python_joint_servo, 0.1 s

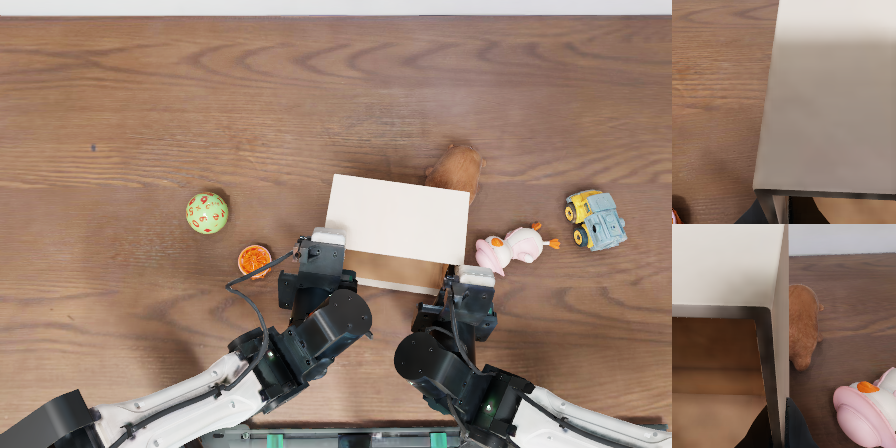R joints 61 64 10 15 64 36, 236 -137 115, 95 -14 -27, -15 -99 -1, 4. L joints -59 76 26 13 -42 -28, 266 40 116, 89 -14 -44, -14 -99 2, 3. Camera 34 34 879, 33 -1 -94, -1 -100 1
right.servo_j([1.060, 1.111, 0.182, 0.264, 1.110, 0.630])
right.gripper.move(0.004)
left.servo_j([-1.034, 1.333, 0.455, 0.231, -0.734, -0.496])
left.gripper.move(0.003)

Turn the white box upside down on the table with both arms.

right.servo_j([1.069, 1.112, 0.178, 0.251, 1.127, 0.623])
right.gripper.move(0.044)
left.servo_j([-1.049, 1.327, 0.451, 0.221, -0.756, -0.490])
left.gripper.move(0.043)
